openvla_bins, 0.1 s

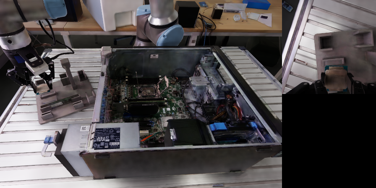R -361 -25 579, -2 69 72, 92 -26 28, 45. Camera 464, 3 -69 -72

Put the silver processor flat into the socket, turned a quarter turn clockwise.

133 116 116 128 139 139 15
